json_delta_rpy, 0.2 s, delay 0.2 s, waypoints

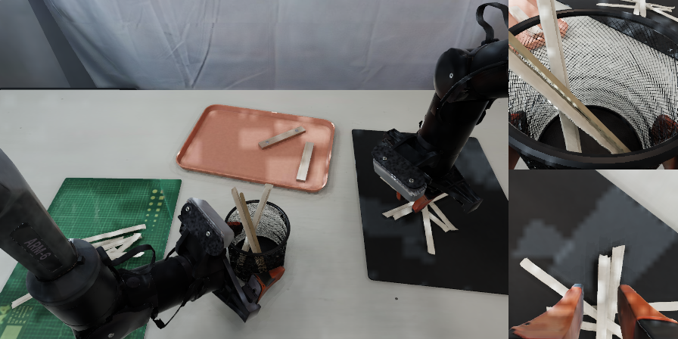R 339 -257 55, -1 -1 -100, 89 45 -1, 21. L 256 -7 36, 56 -72 -42, -79 -61 0, 86. Camera -12 -14 483, 70 1 -72, 0 -100 -1

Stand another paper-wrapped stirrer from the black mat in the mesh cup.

{"right": {"position": {"x": 0.5, "y": 3.1, "z": -40.3}, "rotation": {"roll": 0.0, "pitch": 0.7, "yaw": -0.2}}, "left": {"position": {"x": 0.1, "y": 0.0, "z": 0.1}, "rotation": {"roll": 0.2, "pitch": 0.1, "yaw": -0.2}, "grip": 0.79}}
